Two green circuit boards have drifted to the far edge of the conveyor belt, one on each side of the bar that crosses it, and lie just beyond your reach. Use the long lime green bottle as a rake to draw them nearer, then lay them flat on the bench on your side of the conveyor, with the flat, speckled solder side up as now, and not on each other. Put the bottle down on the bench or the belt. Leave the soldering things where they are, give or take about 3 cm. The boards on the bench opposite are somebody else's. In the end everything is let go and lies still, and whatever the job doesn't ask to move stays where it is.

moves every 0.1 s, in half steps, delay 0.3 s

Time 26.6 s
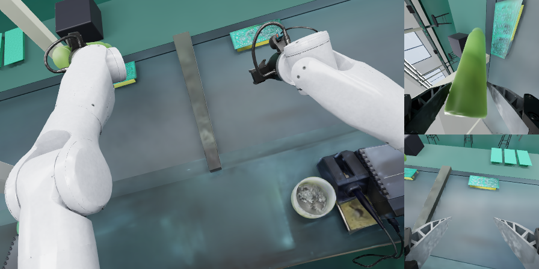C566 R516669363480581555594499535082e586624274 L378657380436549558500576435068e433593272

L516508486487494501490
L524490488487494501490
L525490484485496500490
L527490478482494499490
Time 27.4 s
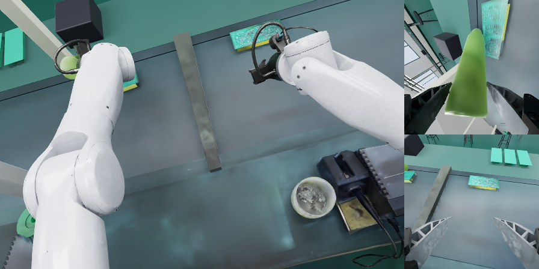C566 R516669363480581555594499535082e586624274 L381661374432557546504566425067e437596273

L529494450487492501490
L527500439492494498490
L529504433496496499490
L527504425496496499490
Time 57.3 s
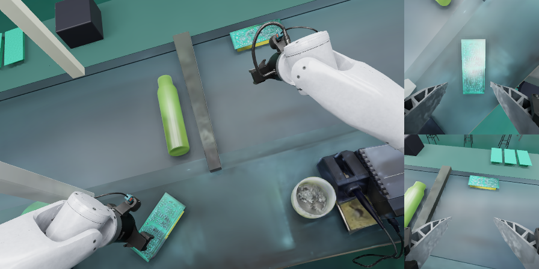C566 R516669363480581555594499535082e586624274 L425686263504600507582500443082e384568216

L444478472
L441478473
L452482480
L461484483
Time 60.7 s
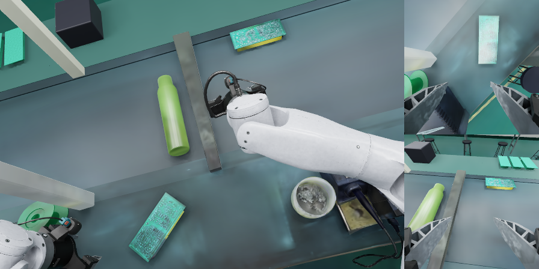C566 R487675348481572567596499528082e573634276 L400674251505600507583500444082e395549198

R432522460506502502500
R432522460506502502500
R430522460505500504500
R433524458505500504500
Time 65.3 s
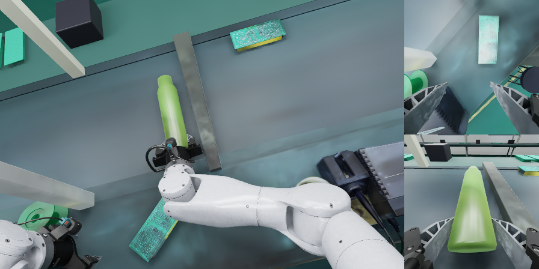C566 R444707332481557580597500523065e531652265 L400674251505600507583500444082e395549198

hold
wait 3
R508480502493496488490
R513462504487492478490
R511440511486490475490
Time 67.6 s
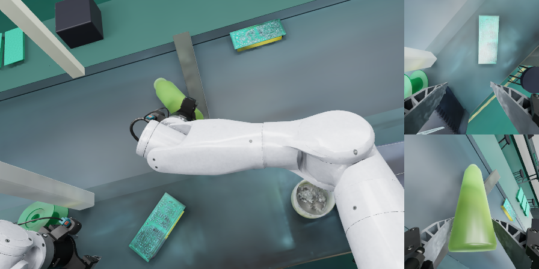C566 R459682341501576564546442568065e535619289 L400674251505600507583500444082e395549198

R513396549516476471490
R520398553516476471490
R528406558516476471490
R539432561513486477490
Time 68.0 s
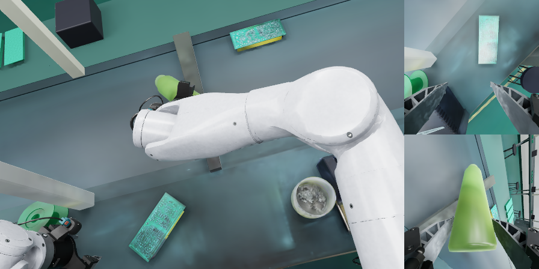C566 R462672347505574567520433572065e530592293 L400674251505600507583500444082e395549198

R546456558509492484490e489442478
R550472558506494485490e486452477
R530472542507496490490
R528476541507496491490
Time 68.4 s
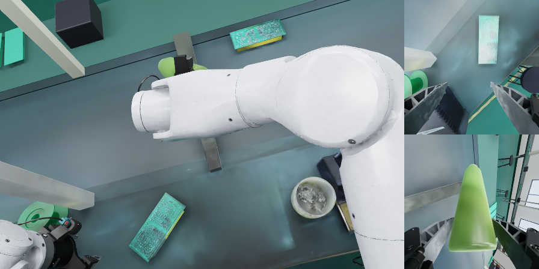C566 R469659357508569572498428569065e527574289 L400674251505600507583500444082e395549198

R537484548503494488490
R554480561504496485490e478476481
R532480542505498491490e470476479
R530476542507496490490
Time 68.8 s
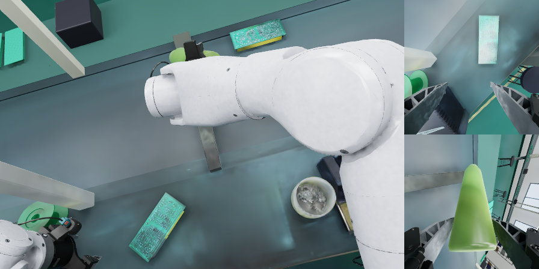C566 R477657365511567574489427568065e525568286 L400674251505600507583500444082e395549198

R536480549506492487490
R552480560506494485490
R532484540505498491490
R531490538505498491490e487504496
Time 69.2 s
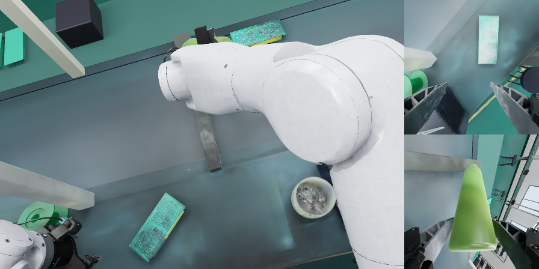C566 R485655374514565575480428566065e522565284 L400674251505600507583500444082e395549198

R538492548504494487490e487508501
R550486558505494483490
R531488538503496490490
R531494538502498494490
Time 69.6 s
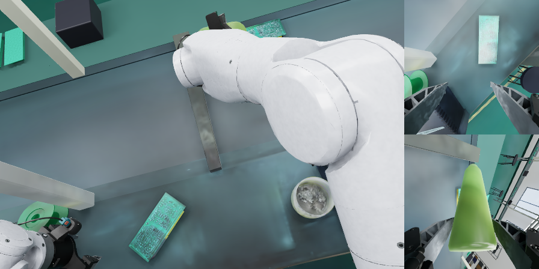C566 R493654382517563576472429564065e522566284 L400674251505600507583500444082e395549198

R540496549502498494490
R557496557502500492490
R537496537
R536498535500500500490
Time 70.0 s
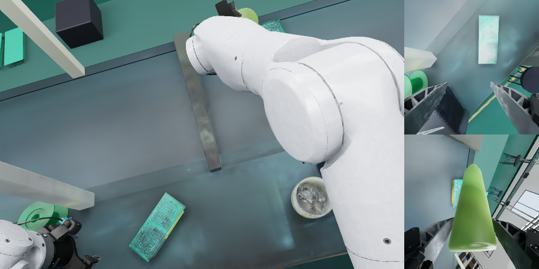C566 R501653391518561577465431563065e522569286 L400674251505600507583500444082e395549198

R542502543498500501490
R553500548498502499490
R539500538
R531500531500502500490
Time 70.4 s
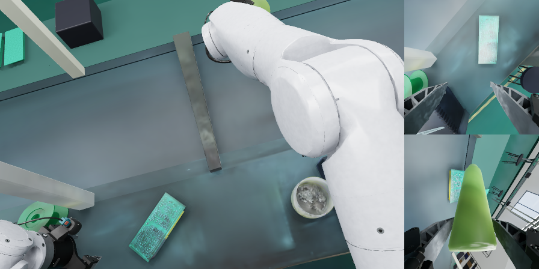C566 R510654400519562576463433564065e524575289 L400674251505600507583500444082e395549198

R525500528
R522498525
R517498519500500500490
R514496516
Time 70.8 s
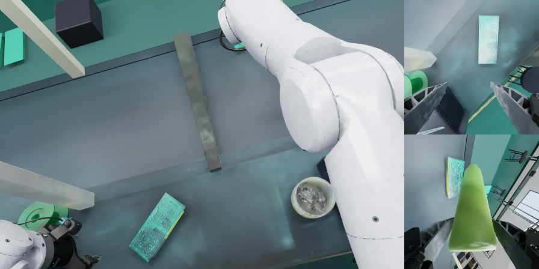C566 R516655405520563575464434566065e527580291 L400674251505600507583500444082e395549198

R512494516
R511496513
R511496513500502500490
R511494513
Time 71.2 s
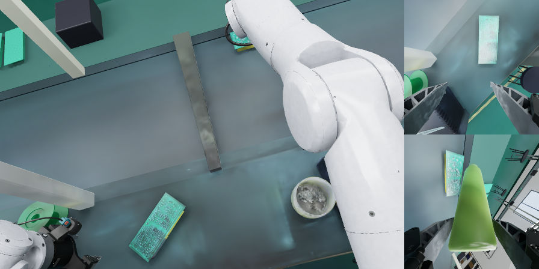C566 R519656408520564574464434566065e528585292 L400674251505600507583500444082e395549198

R509494513
R504494507
R501494504
R501492504
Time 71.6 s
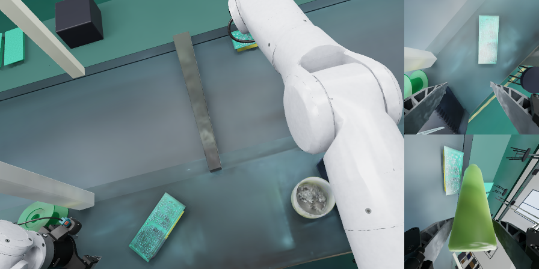C566 R521656410520565574465435567065e528588293 L400674251505600507583500444082e395549198

R501492504
R501492504
R499492504
R499492504
R499494502
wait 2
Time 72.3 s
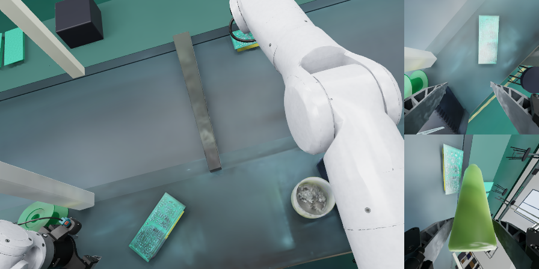C566 R522656411521564574465435567065e528589293 L400674251505600507583500444082e395549198

hold
hold
R509522505505504495490
R521544508511508489490
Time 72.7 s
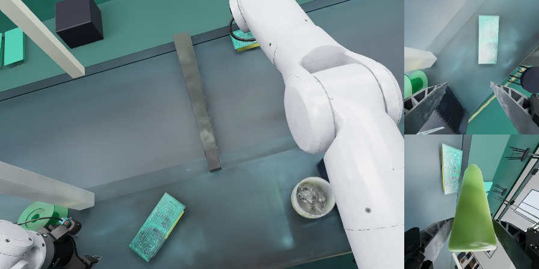C566 R522656411520564574464434567065e528589293 L400674251505600507583500444082e395549198

R513564499507504491490
R501562496
R497534489494502498490
R494516476491506495490
R492500471491506493490
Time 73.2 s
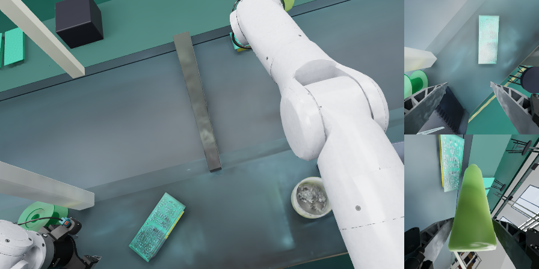C566 R525663412526558577464432564065e527596293 L400674251505600507583500444082e395549198

R491494466487506494490
R490490460483510493490
R490488456480510490490
R489490451478510490490
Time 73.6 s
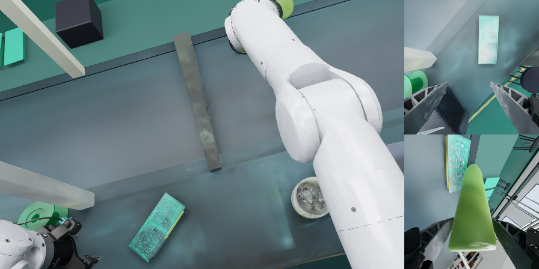C566 R524665408531561573464437569065e526596292 L400674251505600507583500444082e395549198

R490490447477512492490
R496494439483512495490
R503500430488508497490
R509502422490506497490
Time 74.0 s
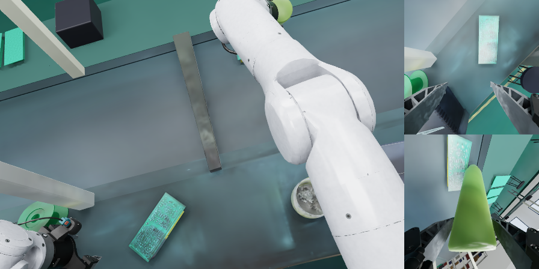C566 R523661400540568561467449579065e522590291 L400674251505600507583500444082e395549198

R510504420492506498490
R507506444494504500490
R507506444494502500490e517456490
R513506431496504501490
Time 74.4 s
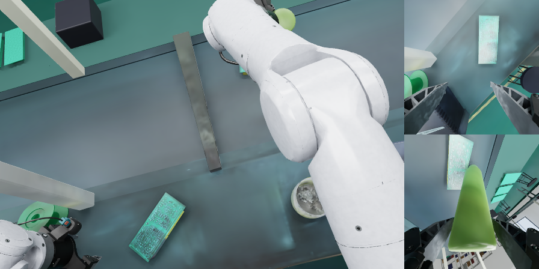C566 R525659387546570555470454584065e521578288 L400674251505600507583500444082e395549198

R509508444496504501490
R512508443494504500490
R514508429494506500490
R510510443494504500490
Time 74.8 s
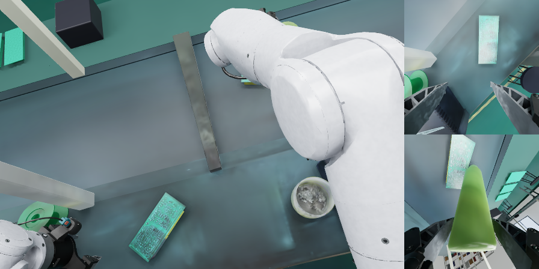C566 R527659377547570553472455585065e523567285 L400674251505600507583500444082e395549198

R508510448494502500490
R512508443496504501490
R512508443494504500490e491474481
R507510460494504500490e478484481
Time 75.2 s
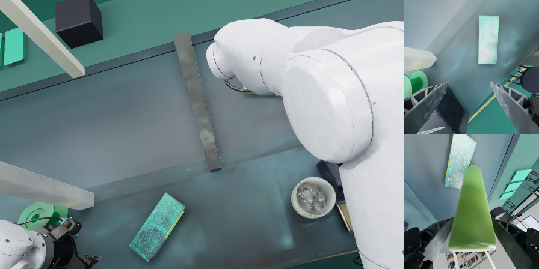C566 R529659367548571551473456586065e525561283 L400674251505600507583500444082e395549198

R505508466
R505510468
R505510468
R504510472e483492487
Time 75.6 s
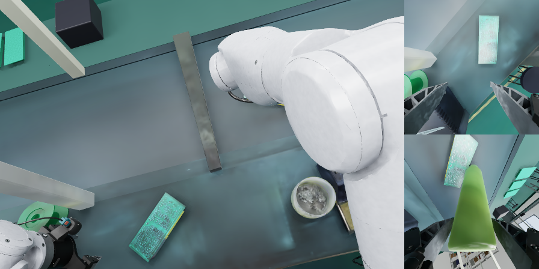C566 R530659359549572550476457587065e525556280 L400674251505600507583500444082e395549198

R503510474e477492485
R503508474496502499490
R503510474
R505510476
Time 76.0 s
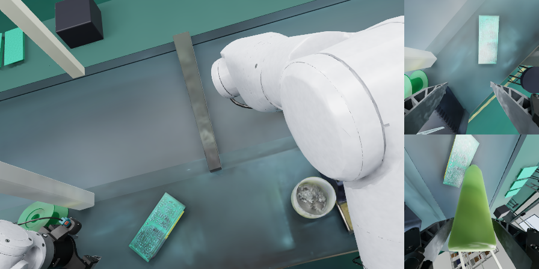C566 R531659356549572550476456587065e524554278 L400674251505600507583500444082e395549198

R503510480e486498492
R502510484e485500494
R499508487
R501510488
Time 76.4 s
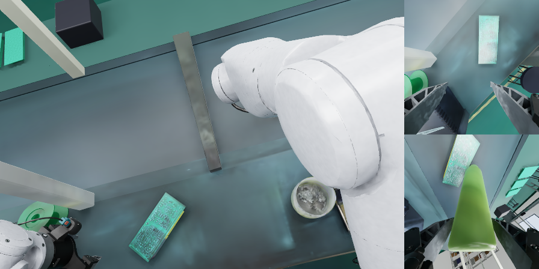C566 R532659353549572549477456587065e522553276 L400674251505600507583500444082e395549198

R501510488
R501510490
R501508490
R501508490
R501508490
R504474495505506504490
R508438500512510508490
R475446516520512512490
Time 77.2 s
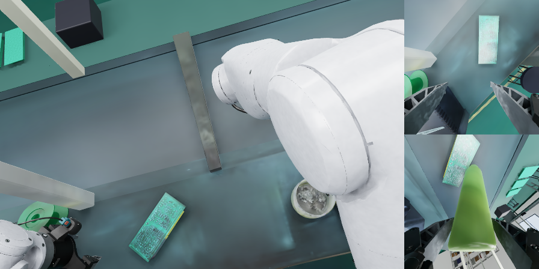C566 R532658353550572549476457587065e521551274 L400674251505600507583500444082e395549198

R441474525523514515490
R426500519517512515490e465518501
R429506517516510511490e454524500
R428504521518508509490
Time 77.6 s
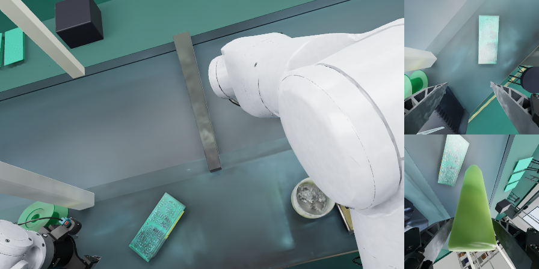C566 R529652352549571550487449585065e522549272 L400674251505600507583500444082e395549198

R426510519516508511490
R450504515511506505490
R451508513512508510490
R437514516516512517490
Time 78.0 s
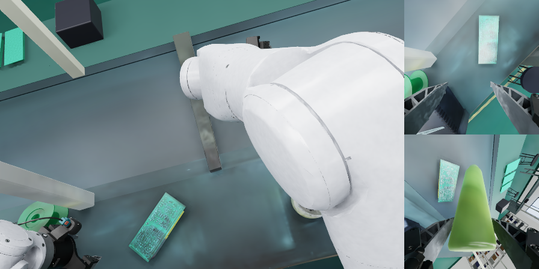C566 R513655354547571553502439579065e515554274 L400674251505600507583500444082e395549198

R442514513515510514490
R445518512514512516490
R438522514516516523490
R455514512512508516490
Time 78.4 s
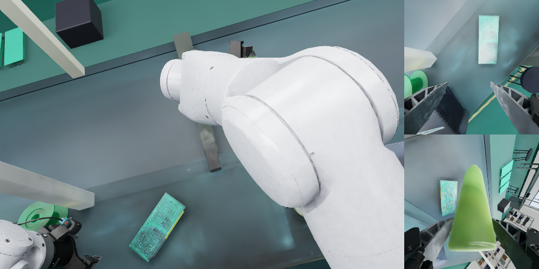C566 R504658355545571554514435575065e511559275 L400674251505600507583500444082e395549198

R455514512513508514490
R442520515516516519490e495540519
R449516513512510516490e504536522
R466528501509512521490
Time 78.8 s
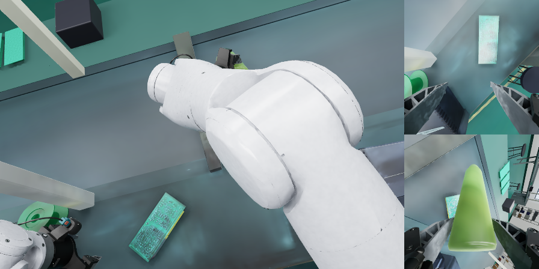C566 R494663356541573555530433567065e507564276 L400674251505600507583500444082e395549198

R473532501513518528490
R485534494512518530490e538512529
R503532490512516532490e560506538
R513536485507518535490
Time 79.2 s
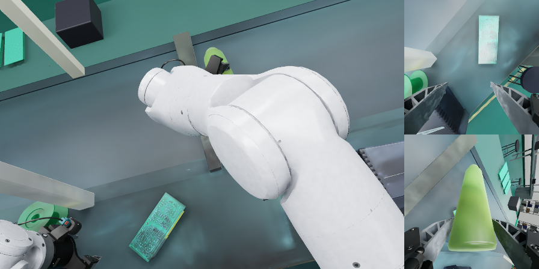C566 R485669356535575557547434558065e508570279 L400674251505600507583500444082e395549198

R514534485507518533490
R510534486509518534490
R511534484507518533490e558520529
R511536484507516533490e564528530
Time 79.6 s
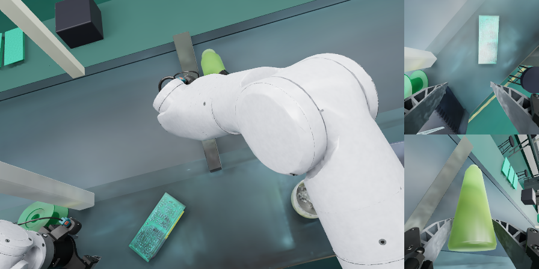C566 R484677353523578558569445547065e516572284 L400674251505600507583500444082e395549198

R513540485509516536490
R517542484509512534490
R515544483509508534490
R516544488511510534490
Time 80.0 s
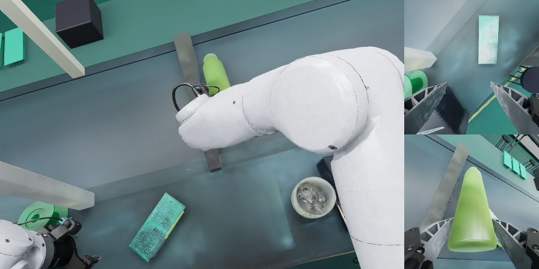C566 R484684349509578562586462536065e526575289 L400674251505600507583500444082e395549198

R514544487511510534490
R510544488509508534490e544558514
R509540490507508529490e539558511
R510530494503508519490
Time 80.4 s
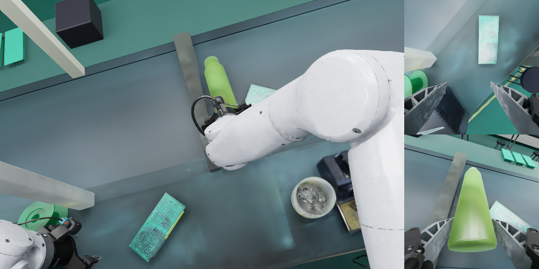C566 R485693346492573568595484528065e534582293 L400674251505600507583500444082e395549198

R507522498506504508490
R502516501510502503490
R502516499508502500490
R502514499506500500490
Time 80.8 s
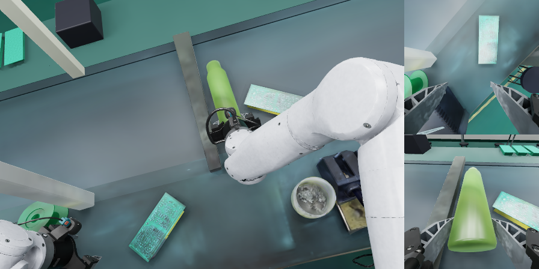C566 R486700343482568571597500524065e540591295 L400674251505600507583500444082e395549198

R504514499506500500490
R504514499506500500490
R504514499506500500490
R504514499
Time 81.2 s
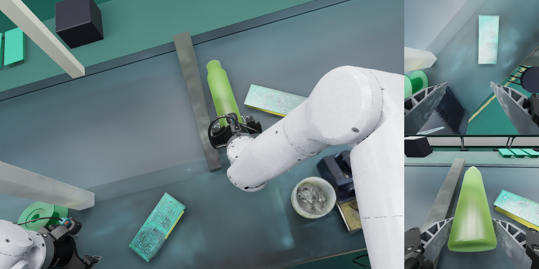C566 R486703343482564575597501524065e538595295 L400674251505600507583500444082e395549198

R502508501502502499519
R501502502502502499519e506510500
R501500502502502501515e508508500
R507502504
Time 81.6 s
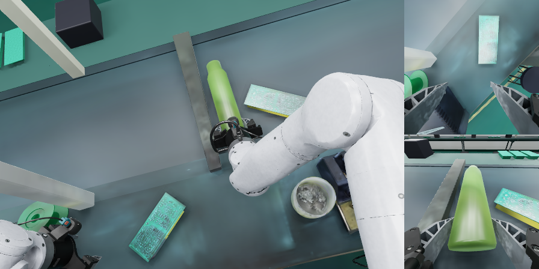C566 R486705342481562577597500524066e537598294 L400674251505600507583500444082e395549198

R505500504
R505500505
R503500503
hold
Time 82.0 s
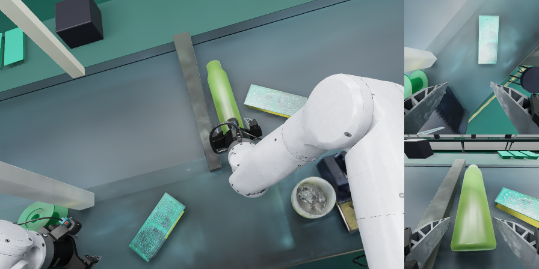C566 R486705342481561577597500523082e538599294 L400674251505600507583500444082e395549198

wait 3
R507464504495492495500
R515430506492482492500
R527408522491478493500
R541412526490474491500
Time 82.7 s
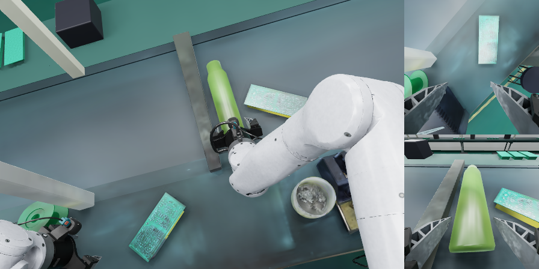C566 R487705342481562576597499524082e539597294 L400674251505600507583500444082e395549198

R546440529491472489500
R545468531491472489500e559456483
R548492528489472489500e550476485
R554498530489474489500
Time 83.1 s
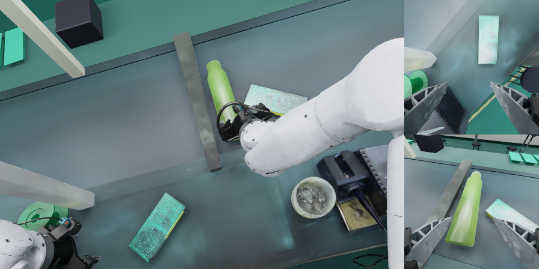C566 R492691344473570566590496542082e550580293 L400674251505600507583500444082e395549198

R556500530487472488500
R554500530487472488500
R553500532489472487500
R552502529489472487500
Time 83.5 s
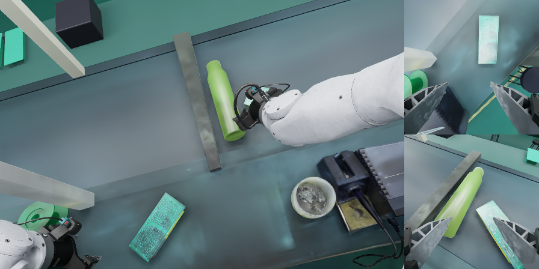C566 R502691348465580549576494565082e558574290 L400674251505600507583500444082e395549198

R552502529489472489500
R549506526489472489500
R531506517492484492500
R525504513494486492500
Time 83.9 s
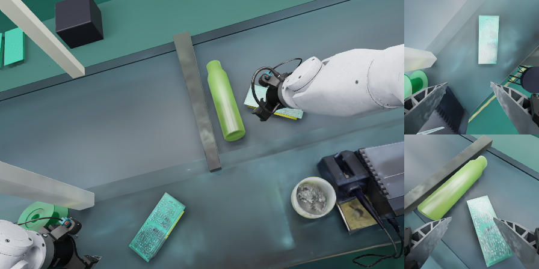C566 R512692352463586535561494579082e559574290 L400674251505600507583500444082e395549198

R525506509492482492500
R527506514494484492500
R518504509495488495500e501518504
R514504508495490495500e501516504
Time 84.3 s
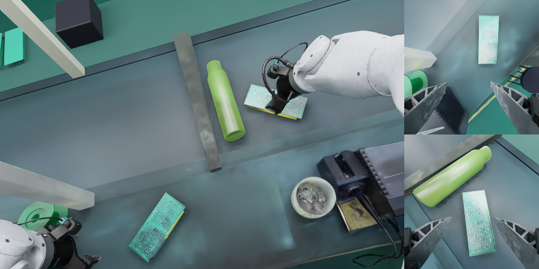C566 R519692355464590524548496587082e558576291 L400674251505600507583500444082e395549198

R512502508495492496500
R513502506497492497500
R511502505497492497500
R509502505497492497500
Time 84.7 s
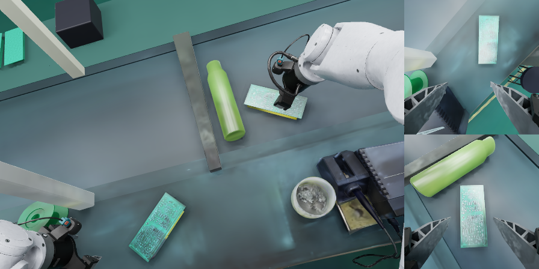C566 R523693357466593517540498592082e557579292 L400674251505600507583500444082e395549198

R509502505497492497500
R504502501
hold
hold
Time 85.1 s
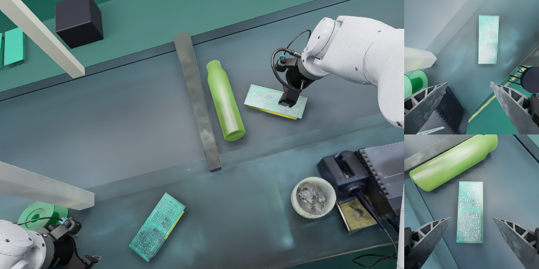C566 R525694358467594513535499594082e556582292 L400674251505600507583500444082e395549198

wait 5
R490526499500502500500
R480548497500504500500
R478554490
R490530493
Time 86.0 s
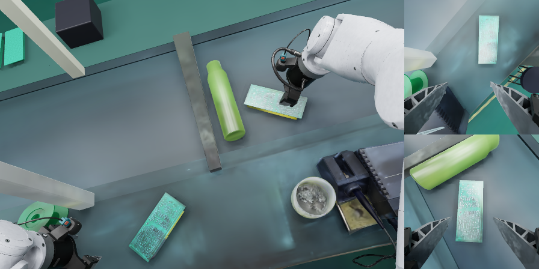C566 R525694358468594512534500594082e555583293 L400674251505600507583500444082e395549198

R492524500
R490524506
R489526501
R491522502
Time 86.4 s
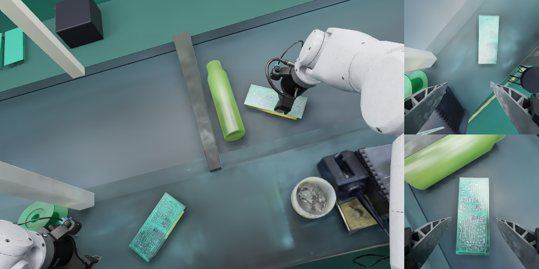C566 R523702357468594512535500594082e553589294 L400674251505600507583500444082e395549198

R493516504
R493514502
R493514502
R493514502
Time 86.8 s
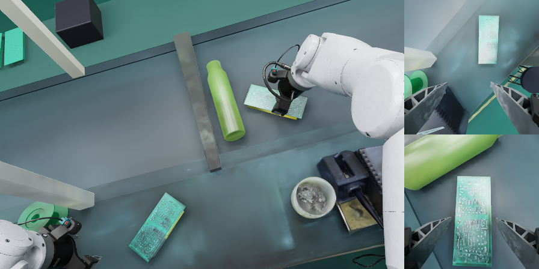C566 R521707358468594512535500594082e552593294 L400674251505600507583500444082e395549198

R494512500
R496508499
R498504499500502500460
R498500501500502500460
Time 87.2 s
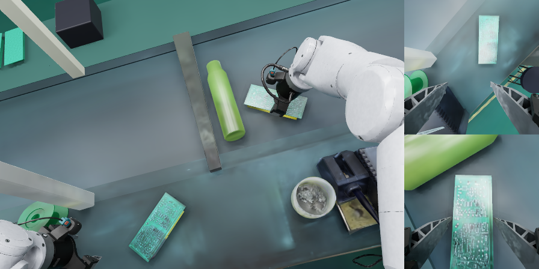C566 R520710358468594512535500594082e550596295 L400674251505600507583500444082e395549198

R498500501500502500460
R498500501500502500460
R498500499500500500460
hold
